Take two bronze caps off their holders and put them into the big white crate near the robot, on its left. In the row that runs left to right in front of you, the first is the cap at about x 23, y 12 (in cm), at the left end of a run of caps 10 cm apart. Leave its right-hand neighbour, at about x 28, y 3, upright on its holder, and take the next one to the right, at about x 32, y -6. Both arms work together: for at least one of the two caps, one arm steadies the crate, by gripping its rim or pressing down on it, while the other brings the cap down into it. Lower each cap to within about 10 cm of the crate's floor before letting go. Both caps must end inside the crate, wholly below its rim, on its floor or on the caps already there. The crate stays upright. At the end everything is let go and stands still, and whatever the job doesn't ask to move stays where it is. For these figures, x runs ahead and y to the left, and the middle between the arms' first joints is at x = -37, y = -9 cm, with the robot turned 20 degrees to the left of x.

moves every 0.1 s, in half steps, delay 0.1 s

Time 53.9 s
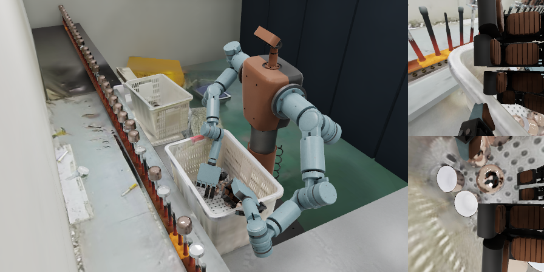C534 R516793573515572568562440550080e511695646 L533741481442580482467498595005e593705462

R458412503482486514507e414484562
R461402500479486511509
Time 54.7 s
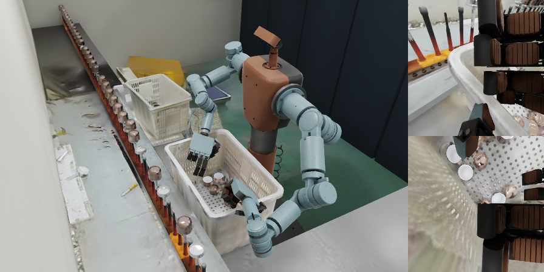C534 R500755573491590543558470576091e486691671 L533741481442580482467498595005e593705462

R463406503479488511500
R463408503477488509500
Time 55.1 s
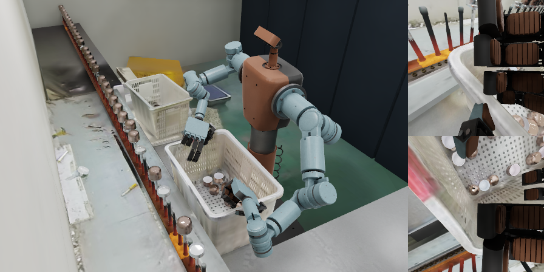C534 R492735574479594526552488584091e481691682 L533741481442580482467498595005e593705462

R476440502486494508500
R487468501493498502500
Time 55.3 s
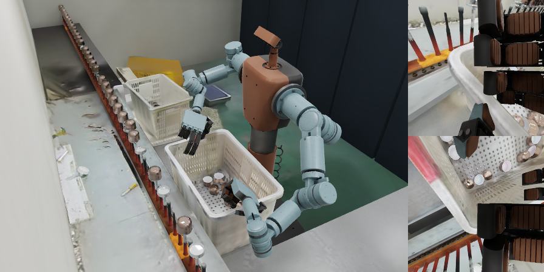C534 R489727574475595520550495586091e480691686 L533741481442580482467498595005e593705462

R496492500
hold
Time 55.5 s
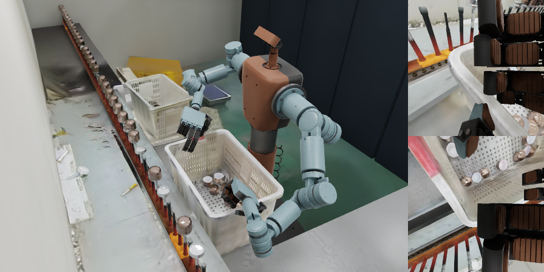C534 R488724574475595518550497587091e480691687 L533741481442580482467498595005e593705462

hold
hold
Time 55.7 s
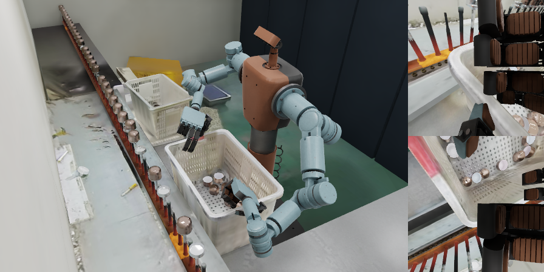C534 R488724574475595518550497587091e480691687 L533741481442580482467498595005e593705462

R481490499497504501500e499500504
R426464497493514506500e499504508
R359434504488528508500e499508513
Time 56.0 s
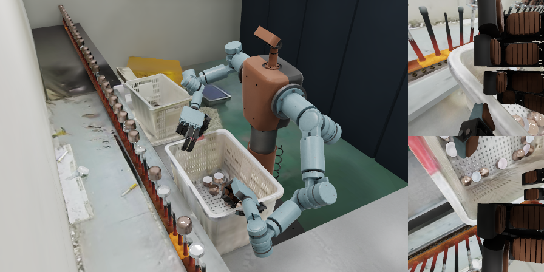C534 R484722574474595517552499585091e480691688 L533741481442580482467498595005e593705462

R311420524485542505500e501510515
R284424555487548501500e500514517
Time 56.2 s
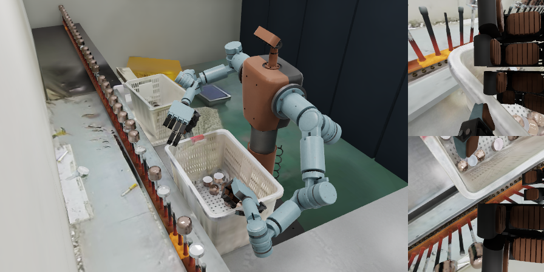C534 R466714575473595516562505578091e480692689 L533741481442580482467498595005e593705462

R284444585491548496500e502516518
R304472603493546491500e502518518
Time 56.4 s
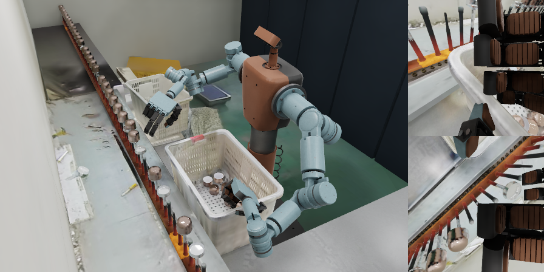C534 R442707582475595517575508566091e480693691 L533741481442580482467498595005e593705462

R342498605494540487500e502518516
R387514590496528488500e502514511
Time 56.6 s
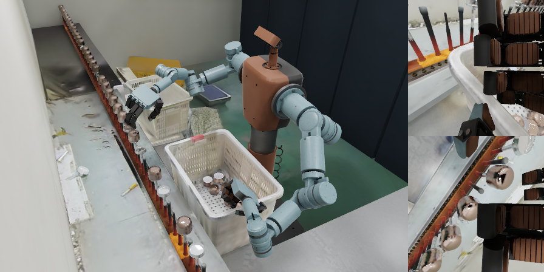C534 R423705593481596518585507552091e480695693 L533741481442580482467498595005e593705462

R438516556497516490500e502510507
R479508522498506495500e501504503
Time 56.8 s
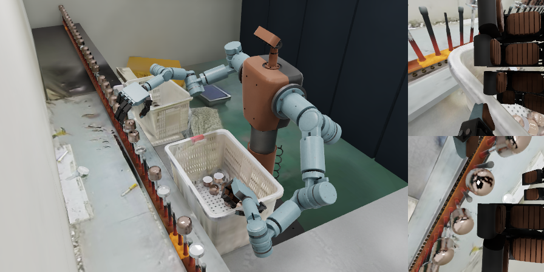C534 R410707604487597519590503543091e480696694 L533741481442580482467498595005e593705462

R497502503
hold
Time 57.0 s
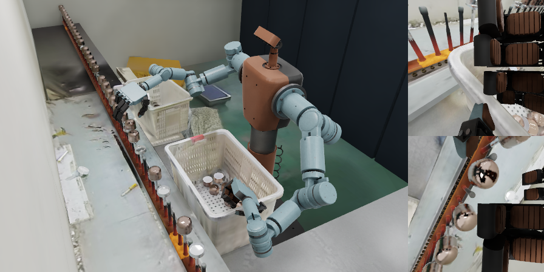C534 R410707604488597519590503543091e480697695 L533741481442580482467498595005e593705462

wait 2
R501512496
R504522495
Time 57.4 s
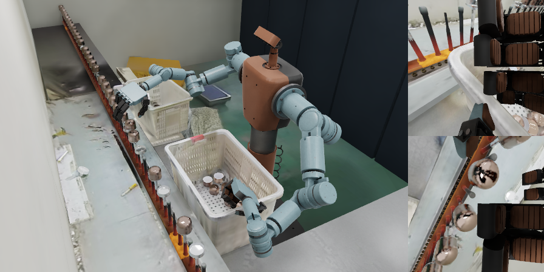C534 R410708603488597519590503543091e480697695 L533741481442580482467498595005e593705462

R503518497
R503518497
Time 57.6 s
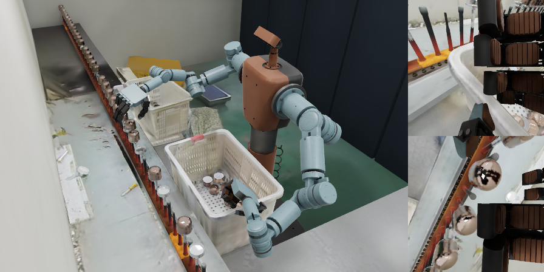C534 R410710603488597519590503543091e481698694 L533741481442580482467498595005e593705462

R504524495e514524486
R503518497e512522485
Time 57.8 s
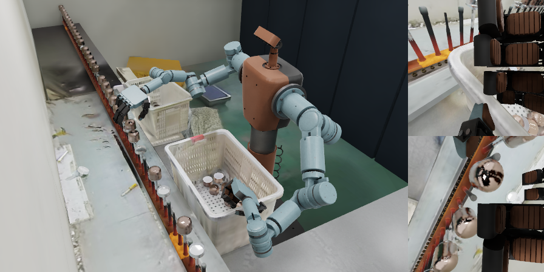C534 R411712603487597519590503543091e481700694 L533741481442580482467498595005e593705462

R504516495
R499524497
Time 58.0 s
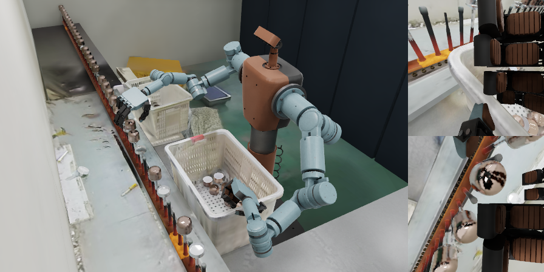C534 R411714602488597519590503543091e483702693 L533741481442580482467498595005e593705462

R498518499
R498516499
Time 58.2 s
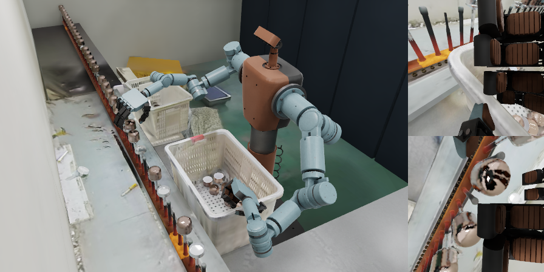C534 R411716602488597519590503543091e483703693 L533741481442580482467498595005e593705462

R495522496
R495524496500500500491e511516487
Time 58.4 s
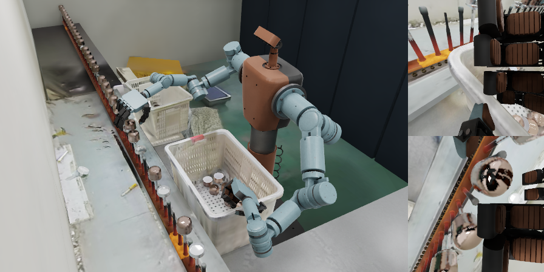C534 R410718602488597519590503543091e484704693 L533741481442580482467498595005e593705462

R496520499500500500491e511516487
R501512496499500497460
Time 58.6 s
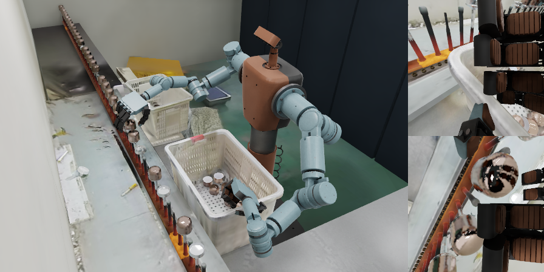C534 R410720602487597519590504543086e485705692 L533741481442580482467498595005e593705462

R501504498501500498460
R500500500500500500460
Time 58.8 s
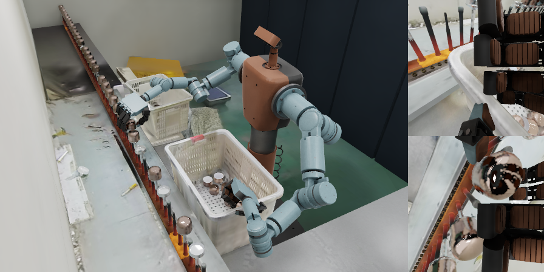C534 R410721602487597519590503543048e485706691 L533741481442580482467498595005e593705462

R500500500500500500460
R500500500500500500464
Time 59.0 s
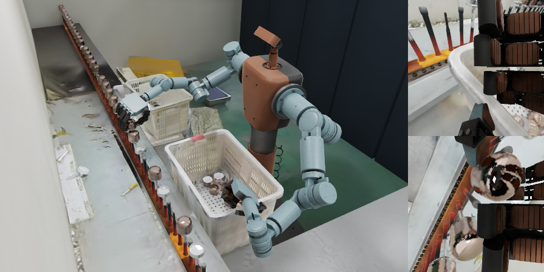C534 R410721602488597519590503543043e485706691 L533741481442580482467498595005e593705462

R500498500500500500465
R500500500500500500465
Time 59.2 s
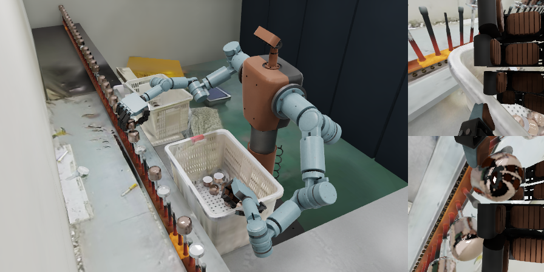C534 R410721602488597519590503543042e485706691 L533741481442580482467498595005e593705462

R504488500
R511476498
R537448497500498504490
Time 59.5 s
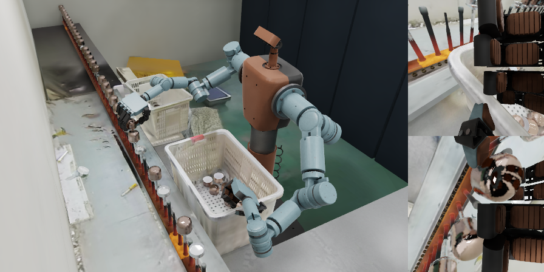C534 R411720602488597519590502543042e485706691 L533741481442580482467498595005e593705462

R562428496500498506490
R571424493499496508490
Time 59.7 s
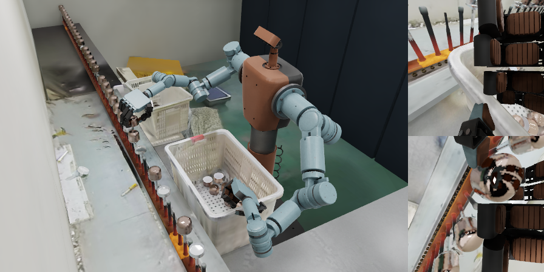C534 R416713601487597519590504543042e485706691 L533741481442580482467498595005e593705462

R574426492499494508490
R578430491501494509490
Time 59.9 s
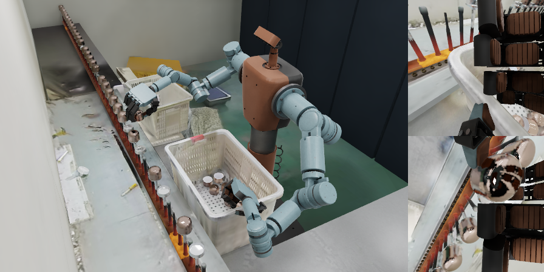C534 R423706600484597519589506545042e485706691 L533741481442580482467498595005e593705462

R580430492500494511490
R580432492498492512490
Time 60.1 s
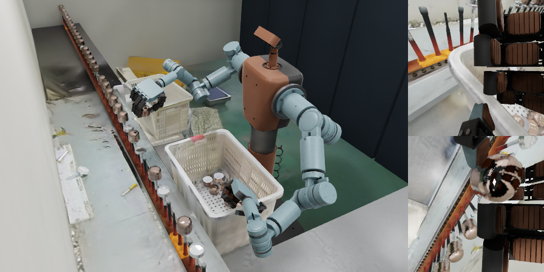C534 R432698600481596519588508547042e485706689 L533741481442580482467498595005e593705462

R581434490498492510490
R572442491499494508490
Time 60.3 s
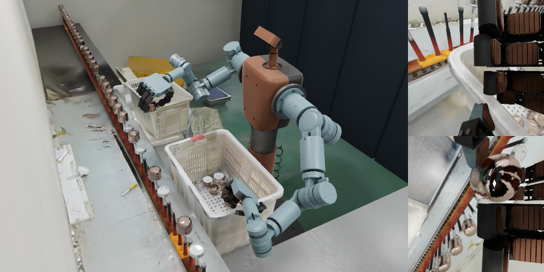C534 R440692599477596517586512549042e485704688 L533741481442580482467498595005e593705462

R561448491498494510490
R531472497500496506490
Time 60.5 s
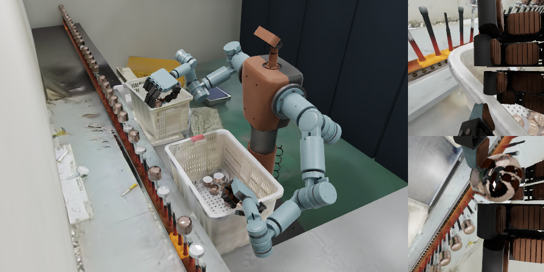C534 R448686598474595517585515551042e485703685 L533741481442580482467498595005e593705462

R509490499
hold
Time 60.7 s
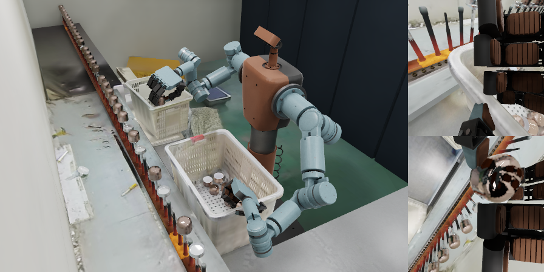C534 R451683597472595515584517552042e484702684 L533741481442580482467498595005e593705462

hold
hold
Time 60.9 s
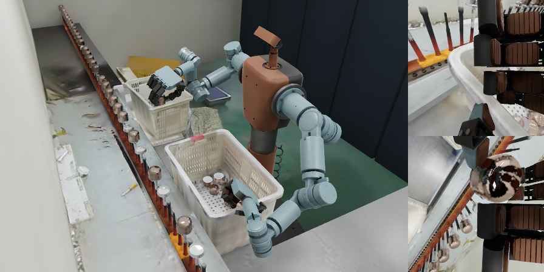C534 R451683597472595516584517552042e484702684 L533741481442580482467498595005e593705462

R504506495e501500498
R516520480505494498490e503498493
R532542461512486496490e503496486
